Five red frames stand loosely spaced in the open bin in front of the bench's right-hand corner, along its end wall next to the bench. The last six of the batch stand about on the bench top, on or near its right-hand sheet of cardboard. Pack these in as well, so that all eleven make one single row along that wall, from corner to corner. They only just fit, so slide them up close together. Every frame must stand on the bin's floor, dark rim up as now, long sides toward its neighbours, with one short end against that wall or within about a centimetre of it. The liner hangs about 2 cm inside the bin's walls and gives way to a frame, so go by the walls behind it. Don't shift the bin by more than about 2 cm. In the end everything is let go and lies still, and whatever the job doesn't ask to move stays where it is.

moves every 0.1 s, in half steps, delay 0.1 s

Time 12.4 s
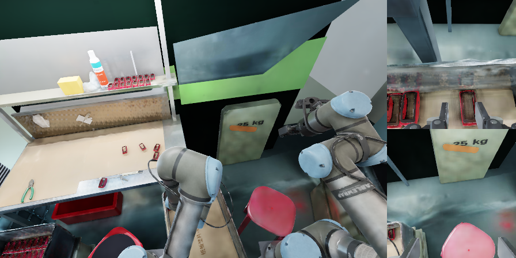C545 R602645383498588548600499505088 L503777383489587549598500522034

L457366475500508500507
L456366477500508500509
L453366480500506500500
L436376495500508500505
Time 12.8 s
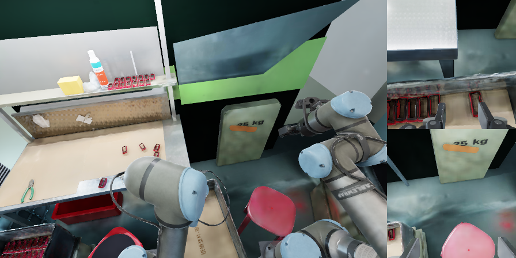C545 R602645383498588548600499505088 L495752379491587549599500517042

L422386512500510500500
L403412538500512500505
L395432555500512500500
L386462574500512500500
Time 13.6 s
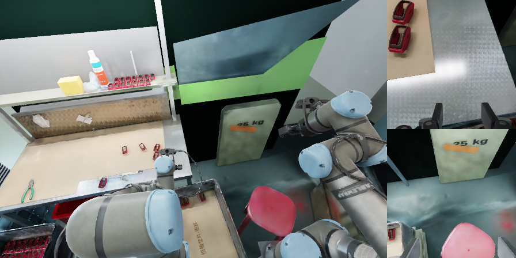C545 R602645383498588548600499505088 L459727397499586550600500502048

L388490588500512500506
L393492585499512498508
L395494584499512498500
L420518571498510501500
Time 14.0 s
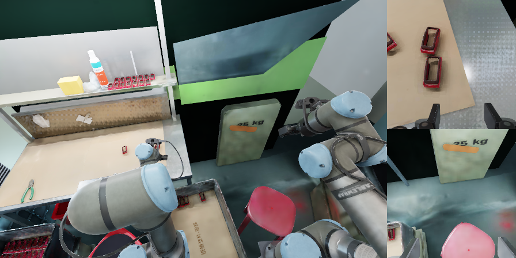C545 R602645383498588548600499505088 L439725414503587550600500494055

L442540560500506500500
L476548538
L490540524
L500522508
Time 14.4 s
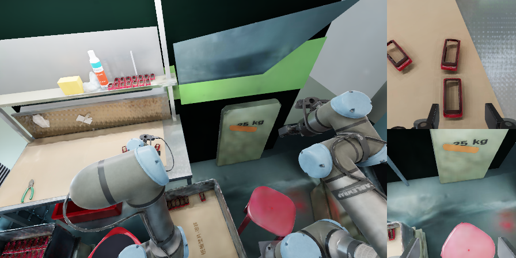C545 R602645383498588548600499505088 L430731423505587550600500491056

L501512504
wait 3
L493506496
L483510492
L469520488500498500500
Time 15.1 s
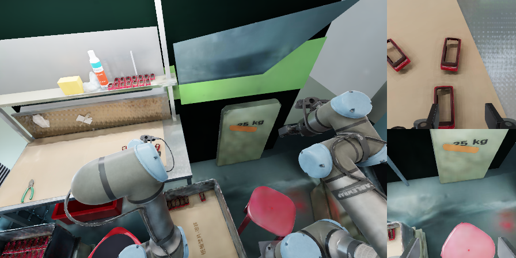C545 R602645383498588548600499505088 L429733424505587550600500491056

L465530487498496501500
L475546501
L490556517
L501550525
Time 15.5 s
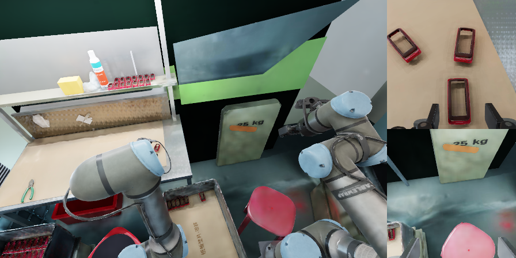C545 R602645383498588548600499505088 L424739423504587549600500493056

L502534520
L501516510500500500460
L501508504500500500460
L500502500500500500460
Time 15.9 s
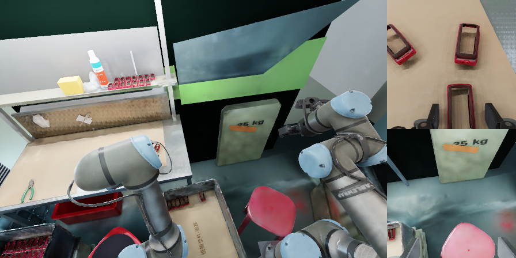C545 R602645383498588548600499505088 L424745427504587549600500492049

L500502500500500500470
L499502498500500500482
L499502498500500500482
L499502498500500500482
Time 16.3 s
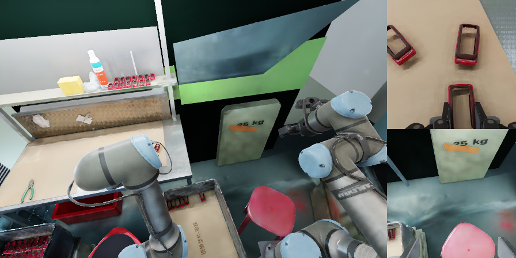C545 R602645383498588548600499505088 L424745427504587550600500492030

hold
L501490498
L501476498
L504442493
L507416488
L528414467502496499490
L548432449502492499490
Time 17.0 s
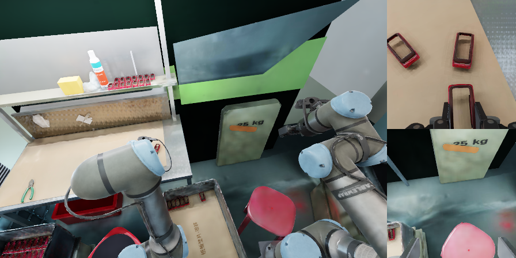C545 R602645383498588548600499505088 L425735424504587549600500493030

L577466422500488500490
L592486409501488502490
L602502400501486502490
L602502400502486499490
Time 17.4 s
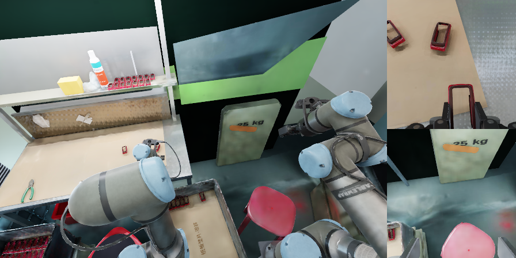C545 R602645383498588548600499505088 L439729410500587549600500500030

L602504400502486499490
L602504400502488499490
L603508402501488502490
L603512402500486500490
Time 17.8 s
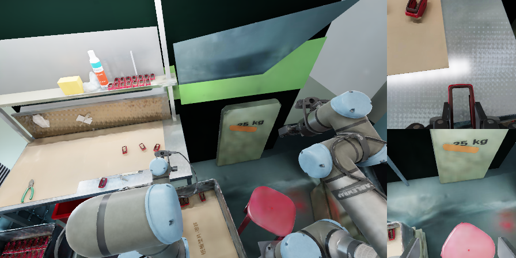C545 R602645383498588548600499505088 L458730392496587550600500508030

L601534410500486500490
L600552419502486499490
L593584440500490500490
L585600457500490500490
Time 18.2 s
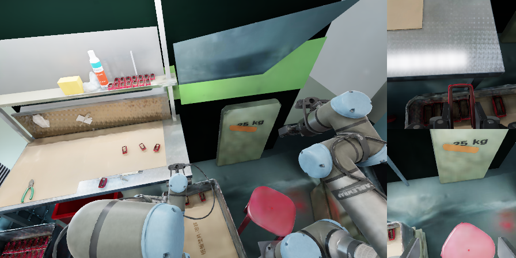C545 R602645383498588548600499505088 L476738376492587549599500517030

L571622478500492500490
L562628491500492500490
L556632498500494500490
L554632501500494500490
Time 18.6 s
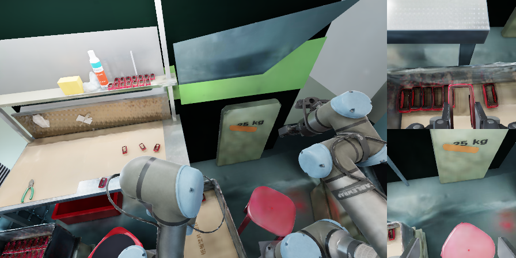C545 R602645383498588548600499505088 L489759371489587548598500522030

L548618501
L542604500502496499490
L532570501
L521548500
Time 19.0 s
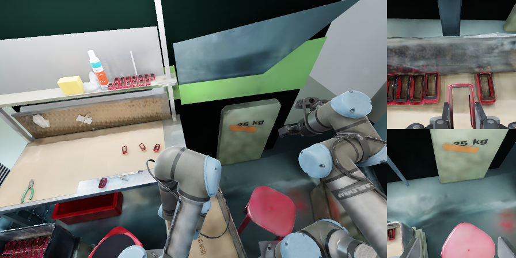C545 R602645383498588548600499505088 L497780371488587548597500524030

L509518502
L504508501
hold
hold
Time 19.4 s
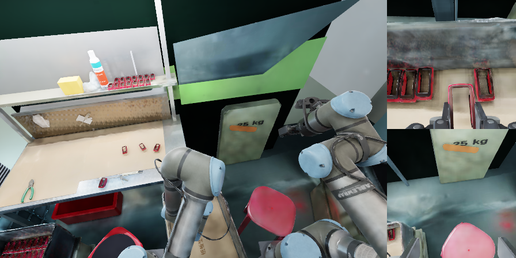C545 R602645383498588548600499505088 L499785371488587548597500525030

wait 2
L499506511
L495514518
L487536541
L481550556500502500490
L480564560
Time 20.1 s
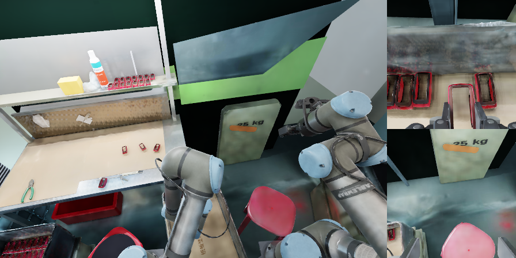C545 R602645383498588548600499505087 L498789376488586549597500525030

L483566551498504501490
L492566529
L496564514
L509546504
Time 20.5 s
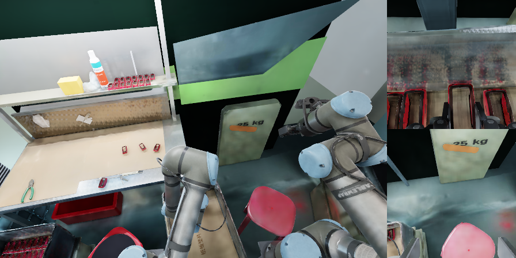C545 R602645383498588548600499505087 L495800384488587548597500523030

L521530507
L536512510
L541506511
L500500500
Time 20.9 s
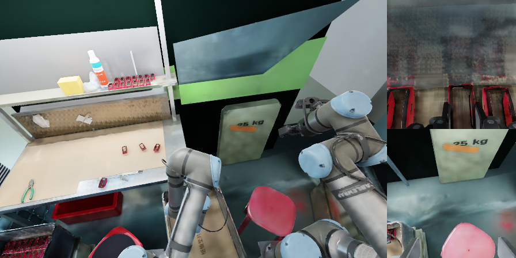C545 R602645383498588548600499505087 L498805384488587548597501523030

L500500500
L466494483
L482496489
L484498496
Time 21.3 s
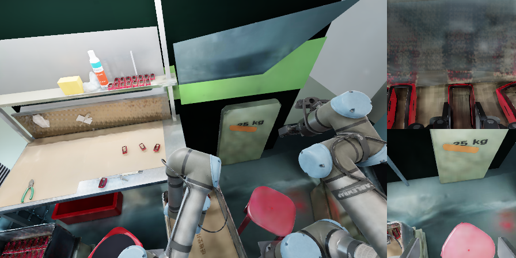C545 R602645383498588548600499505087 L497805384488587548597500523030

L491500496
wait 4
L509500504
L521502507
L534502511
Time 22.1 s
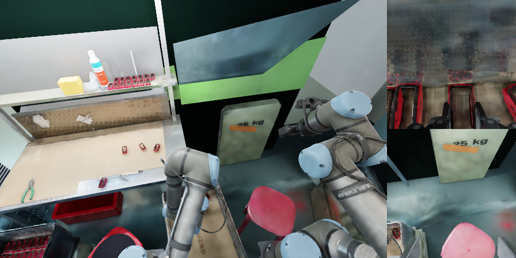C545 R602645383498588548600499505087 L497805384488587548597500523030

L539500512502498499490
L537498512
L534498511
L532498511
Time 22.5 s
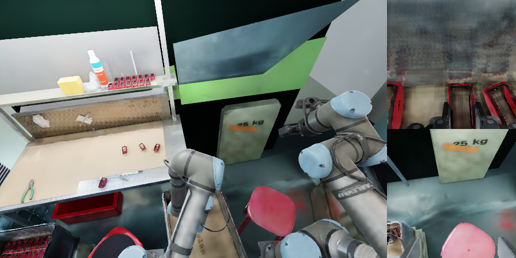C545 R602645383498588548600499505087 L503805385488587548597500524030

L532498510
L530498510
L530498510
L527498509
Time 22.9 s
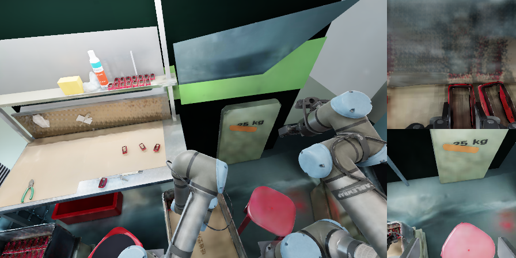C545 R602645383498588548600499505087 L508805387488587548597500524030

L525498507
L516498504
L509498504
hold
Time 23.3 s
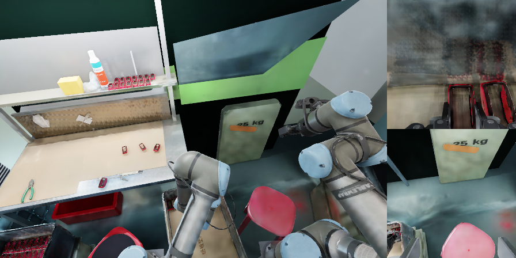C545 R602645383498588548600499505087 L512805388488587548597500524030

hold
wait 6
L500500500500500500514
L500500500500500500505
L500500500500500500505
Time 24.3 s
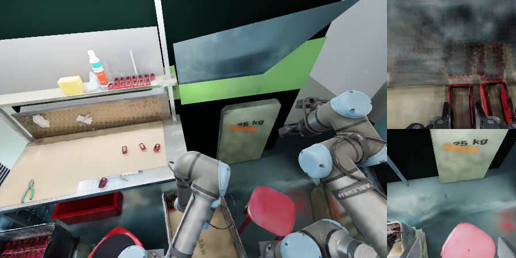C545 R602645383498588548600499505087 L512805388488587549597500524032

hold
hold
hold
hold
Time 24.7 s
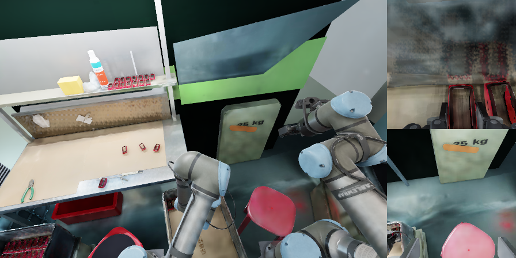C545 R602645383498588548600499505087 L512805388488587549597500524034

L499488498
L501476496
L497442490
L496418487
L480386481498504501500
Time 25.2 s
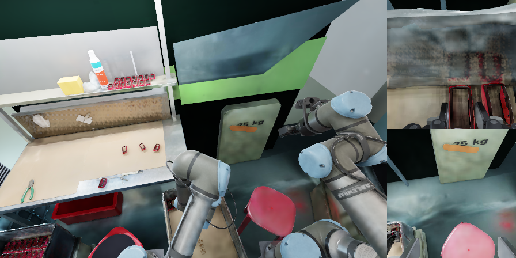C545 R602645383498588548600499505087 L512799387488587549597500524034

L469374478498506501500
L455364475500510500505
L455364475500508500505
L455364475500510500507
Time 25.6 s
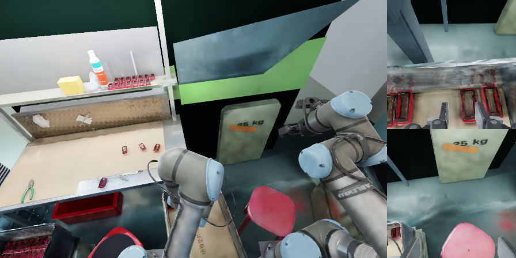C545 R602645383498588548600499505087 L507775383490587549598500520037

L457364475500508500500
L453366480500510500500
L448368486500510500500
L432380509500512500505
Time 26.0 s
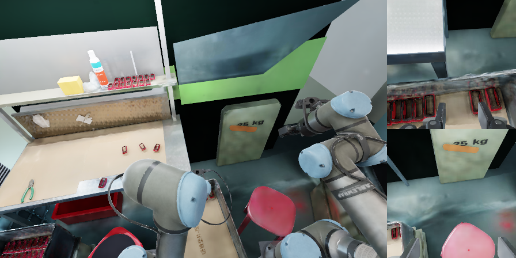C545 R602645383498588548600499505087 L498750379493587549599500514041

L418392526500514500505
L402422557501514502507
L396444574500516500500
L394472593500516500500
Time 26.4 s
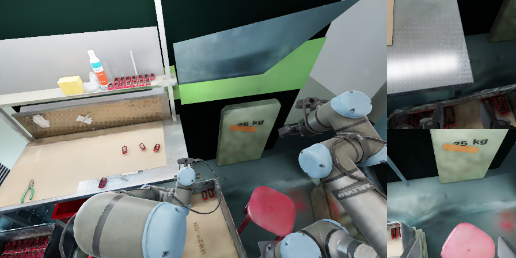C545 R602645383498588548600499505087 L483732386497587550600500505047

L395484597500516500500
L398492600500514500500
L398494600498514501500
L396494601498514501505
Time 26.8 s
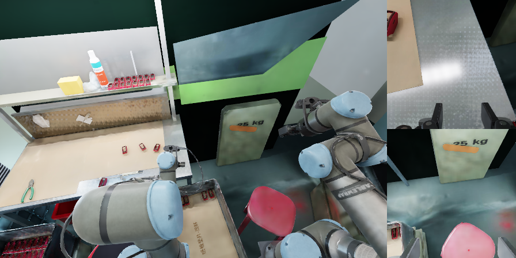C545 R602645383498588548600499505087 L464728403502587550600500496048

L396496601498516501505
L395496599500516500507
L398494600500516500500
L399496598500514500500
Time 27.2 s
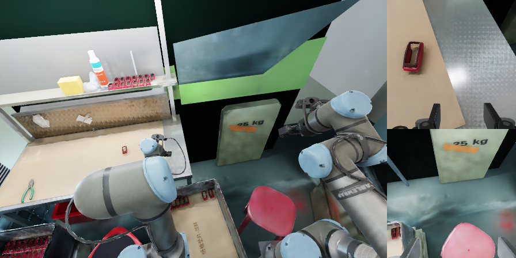C545 R602645383498588548600499505087 L445727422507587549599500486054

L403498597500514500500
L427520579500510500500
L450542566500508500500
L478550540
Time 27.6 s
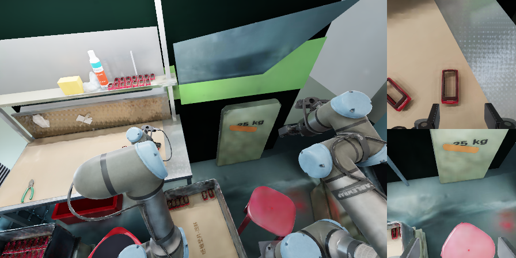C545 R602645383498588548600499505087 L430727438511587549598501478055

L489542526
L500522508
L501512504
hold
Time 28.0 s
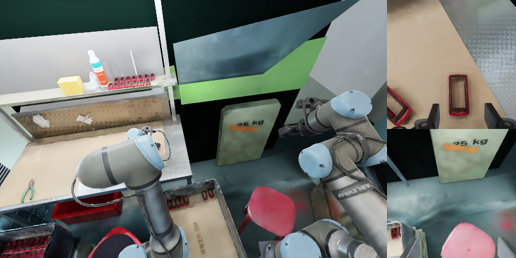C545 R602645383498588548600499505087 L428734443511587549597500477055

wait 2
L500514506
L501526512
L505550526
L508564535
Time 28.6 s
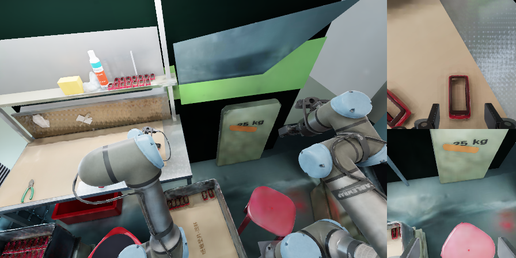C545 R602645383498588548600499505087 L428737444511587549597500477055

L507560533
L505542524
L503520510500500500460
L501510504500500500460
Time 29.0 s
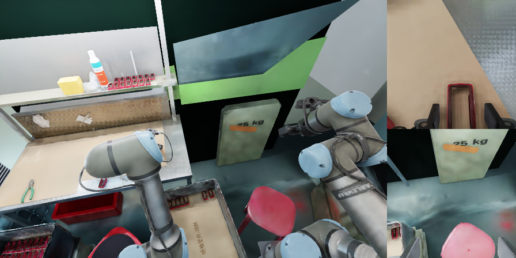C545 R602645383498588548600499505087 L429746449511587549597500477055

L500502500500500500460
L500504500498500499471
L500504500498500499482
L500504500498500501482
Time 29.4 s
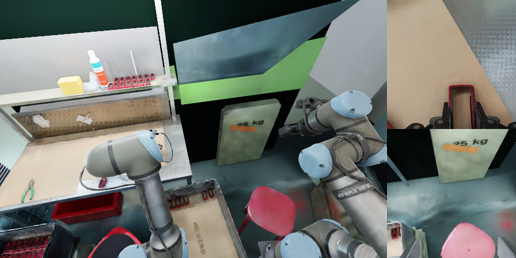C545 R602645383498588548600499505087 L429746450511587549597500477030

L499504498500498500482
hold
L501504498
L501504498
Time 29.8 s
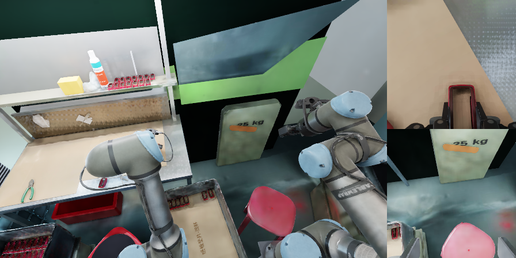C545 R602645383498588548600499505087 L429746450511587549597500478030

L501504498
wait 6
L501490498
L501478496
L504442491
L506414486
L524412460502496501490
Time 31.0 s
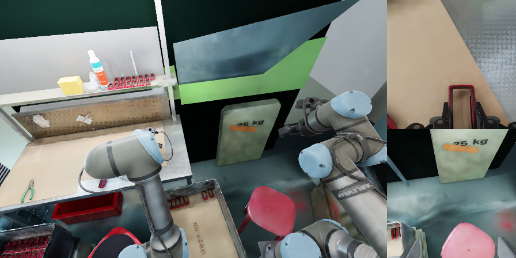C545 R602645383498588548600499505087 L430741449511587548597500478030

L541430438501492502490
L565462408500486500490
L576482395500484500490
L585498382502484499490
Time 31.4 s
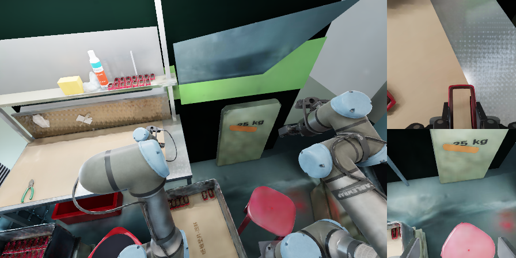C545 R602645383498588548600499505087 L438730436508587548599500483030

L583496384502484501490
L585496382502484501490
L585498384502484501490
L585498382502484499490
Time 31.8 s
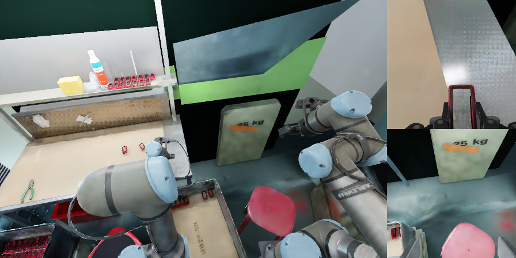C545 R602645383498588548600499505087 L454731414503587549600500493030

L583498384502484499490
L583500384500482500490
L585502384501482502490
L585522392502482501490
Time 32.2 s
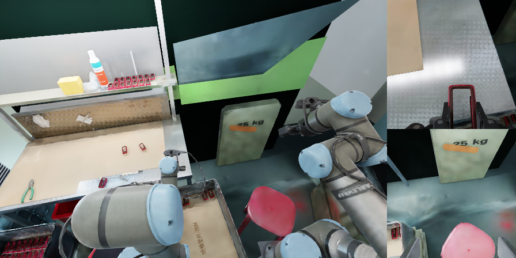C545 R602645383498588548600499505087 L469731393498587549600500504030

L587542398502484499490
L582578422502484499490
L576598439500486500490
L563622467500488500490
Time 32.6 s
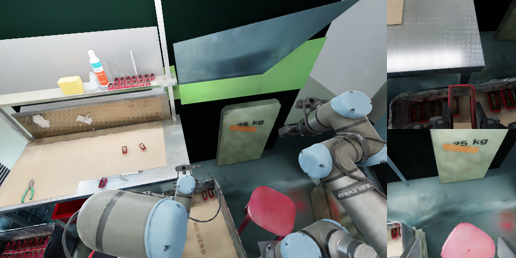C545 R602645383498588548600499505087 L484741376493587549599500514030

L555628482500490500490
L549636496502490499490
L548636499502490499490
L541622499502492499490
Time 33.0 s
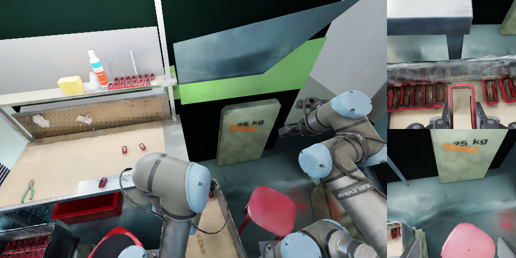C545 R602645383498588548600499505087 L495765372489587548598500521030

L537606500500492500490
L527572500
L520548503
L509518502
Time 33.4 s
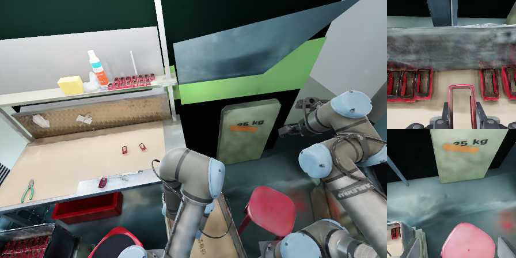C545 R602645383498588548600499505087 L501783372487587547597501525030

L504506501
L501496502
L501496502
hold
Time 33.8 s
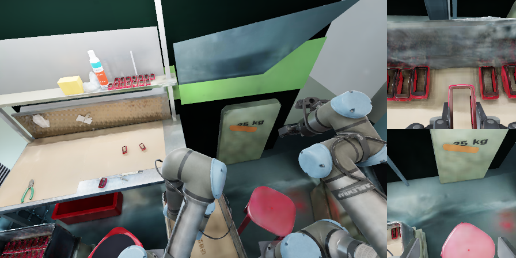C545 R602645383498588548600499505087 L501785372487587548597501525030

hold
L499506511
L497514520
L495536541
L493552556
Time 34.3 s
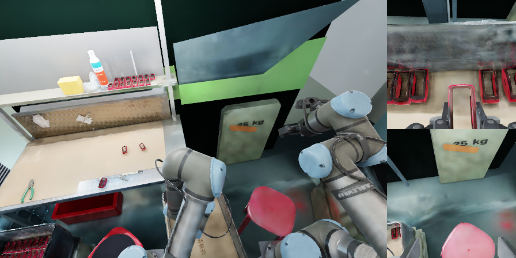C545 R602645383498588548600499505087 L501786374487587548597500525030

L492566560
L492570552
L494568531
L496566516
